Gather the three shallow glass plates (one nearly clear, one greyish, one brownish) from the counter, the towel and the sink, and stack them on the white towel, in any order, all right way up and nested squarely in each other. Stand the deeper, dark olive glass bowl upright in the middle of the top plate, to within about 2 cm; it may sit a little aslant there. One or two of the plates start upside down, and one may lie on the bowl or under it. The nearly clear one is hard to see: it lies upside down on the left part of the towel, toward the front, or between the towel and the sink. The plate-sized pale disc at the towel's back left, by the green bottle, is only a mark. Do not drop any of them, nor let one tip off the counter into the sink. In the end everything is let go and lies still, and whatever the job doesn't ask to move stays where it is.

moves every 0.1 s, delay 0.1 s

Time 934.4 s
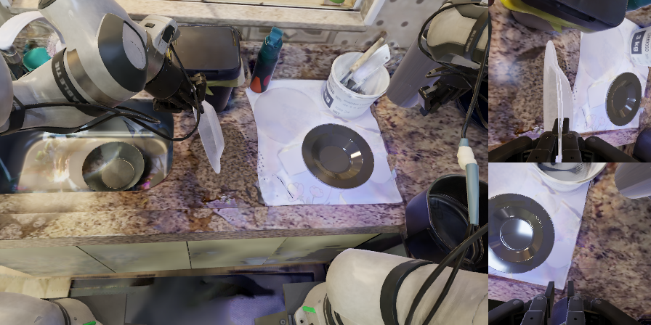C562 R625644363510599503595490530019e576540255 L493650360548587514584450521006e429540250

L534478490477471512494
L520489491471451503494
L506500492467437497494
L499505491465433495494
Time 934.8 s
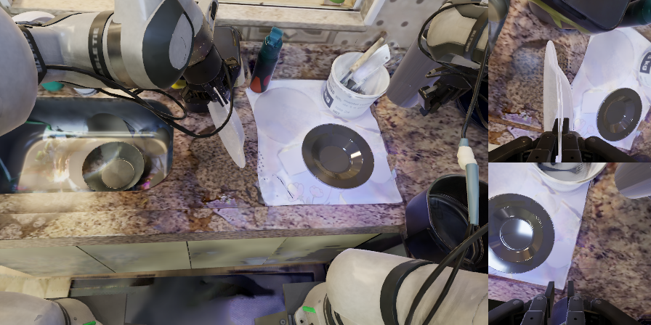C562 R625644363510599503595490530019e576540255 L504642360535593513577463553006e432541250

L499505490472449497494
L502502488471448496494
L504501487470442495494
L505500487468435494494
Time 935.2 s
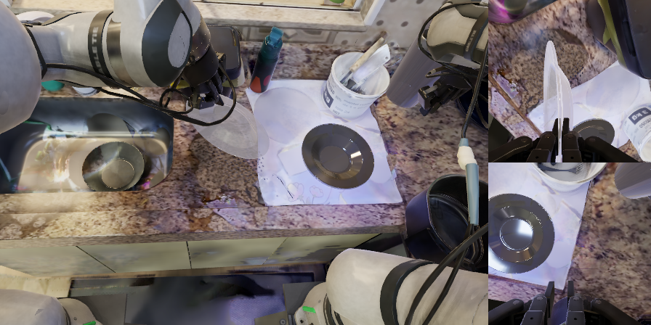C562 R625644363510599503595490530019e576540255 L502643360534593513529477593006e432541251

L505499487473451496494
L505498487473449495494
L505498487471442494494
L505498487467433493494
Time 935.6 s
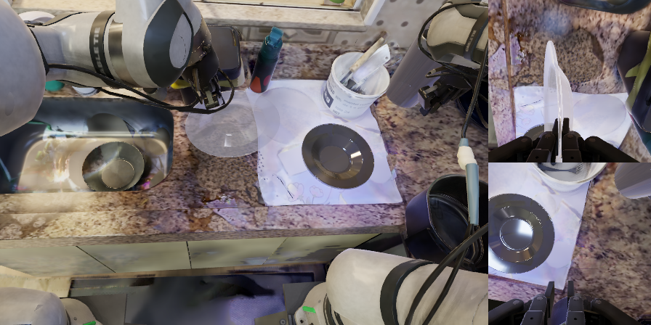C562 R625644363510599503595490530019e576540255 L502644361533594513465500594006e433541251

L521498487471446489494
L537499488476461485494
L538499488483477487494
L544502492485483485494
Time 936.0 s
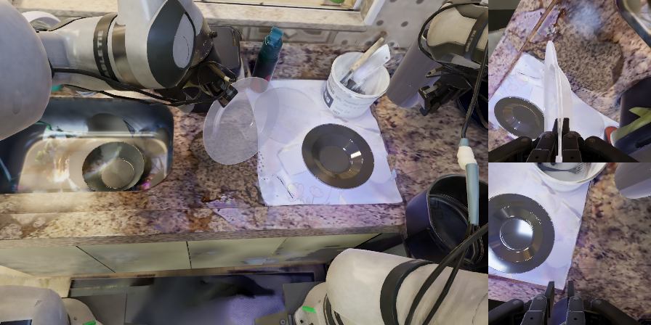C562 R625644363510599503595490530019e576540255 L505644360537592512430519569006e434541251

L550504494486485483494
L545504495487488485494
L550507494487489484494
L554508494486488482494
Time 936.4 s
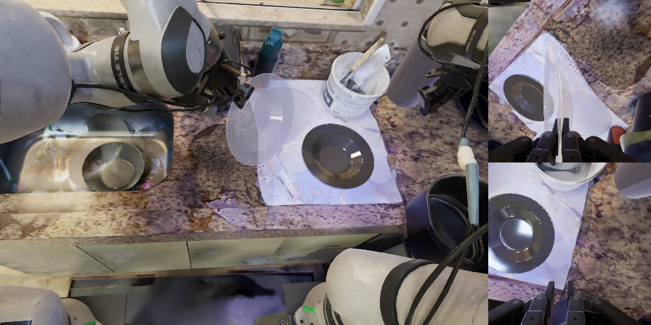C562 R625644363510599503595490530019e576540255 L515645361547587513424533556006e434541255

L549506494487491484494
L553509493486491483494
L556510495485491482494
L552508495486492483494
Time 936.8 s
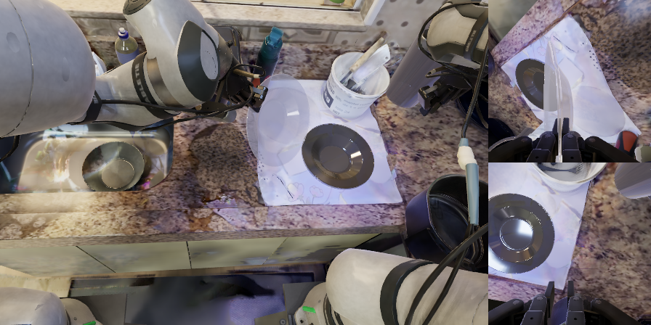C562 R625644363510599503595490530019e576540255 L525648361557581514423547544006e435542262

L555511495486493482494
L558512496486493481494
L555510497487495482494
L558512497487495481494
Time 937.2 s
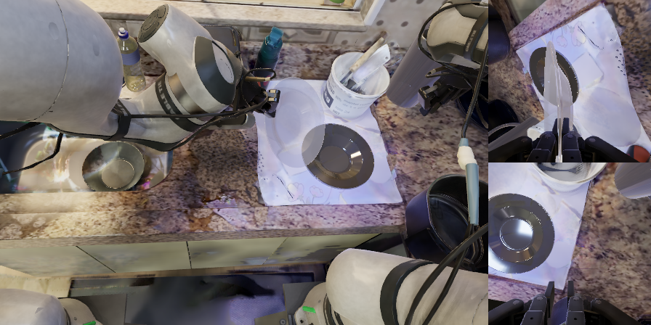C562 R625644363510599503595490530019e576540255 L536654362566573514426561529006e436546274

L560513498486495480494
L558511499487495480494
L561513500487496480494
L563514501486495479494
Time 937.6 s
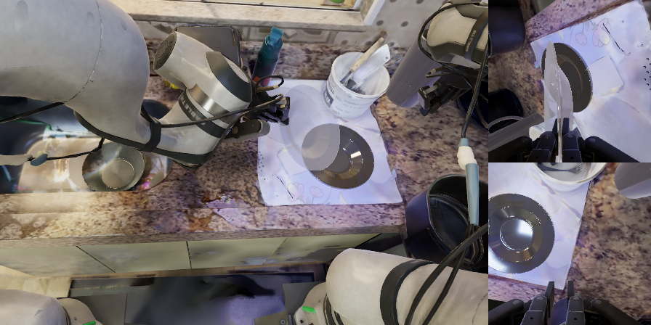C562 R625644363510599503595490530019e576540255 L544661362573567513432571519006e437550284

L562512502487495479494
L562514503488496478494
L561515505488496477494
L559513506489496477494
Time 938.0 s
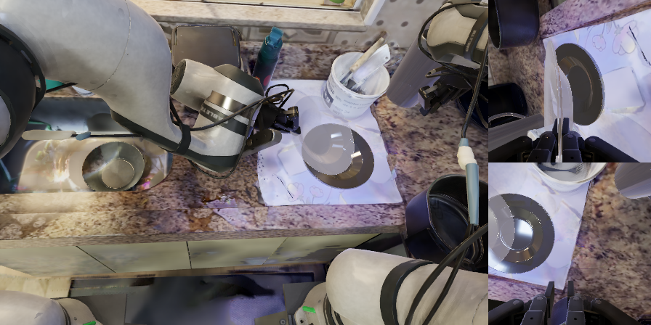C562 R625644363510599503595490530019e576540255 L555672361581558511441581505006e439560298

L550503507492498480494
L546499508495499480494
L542494509496499480494
L540491509497500479494
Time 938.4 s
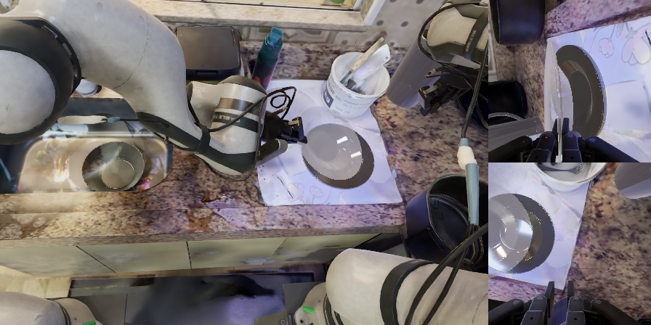C562 R625644363510599503595490530019e576540255 L561680361584553510447585499006e440569307

L537489508498500480494
L535487509498500481494
L533484509498499482494
L533481509499499483494
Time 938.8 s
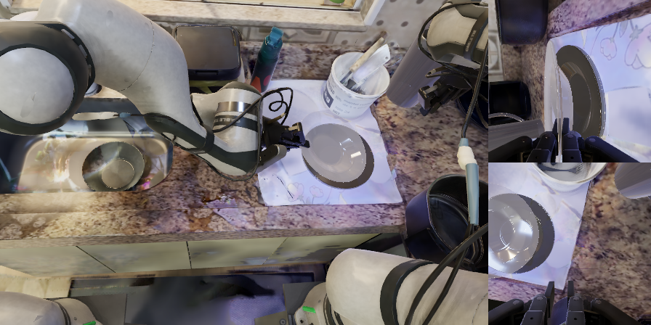C562 R625644363510599503595490530019e576540255 L564686361588547509452588498006e441575312

L532480508499499484494
L531479508499499484494
L531479508499499483494
L529477509499499484494
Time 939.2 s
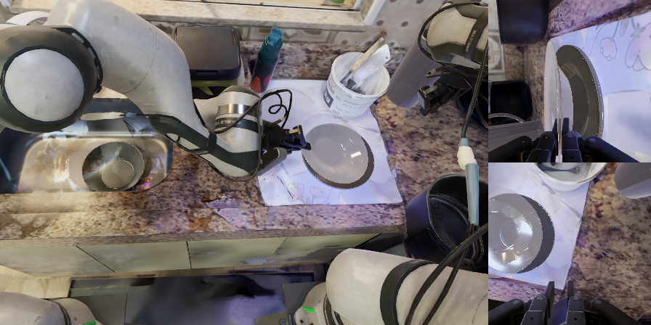C562 R625644363510599503595490530019e576540255 L566689361589544508456590497006e441579314

L527475509499499485494
L525472509500499486494
L525470509500499486494
L525469508500499486494
